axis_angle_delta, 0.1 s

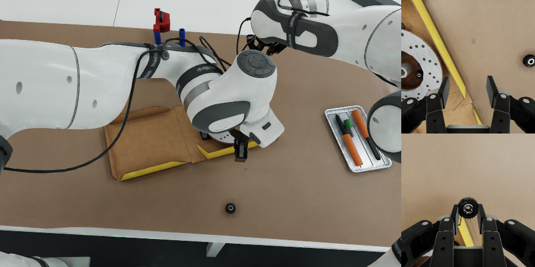R 701 -198 120, 10 1 -100, 1 -100 -1, 28. L 350 -111 120, 1 -6 -100, -100 6 -2, 54. Camera -9 7 837, 49 -1 -87, 4 -100 4

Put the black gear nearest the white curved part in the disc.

right position: -5.6 0.7 0.7; rotation: -0.16 0.25 -0.95 2.0; gripper: 0.0
left position: -3.6 1.7 0.3; rotation: -0.26 -0.13 0.96 7.1; gripper: 5.4
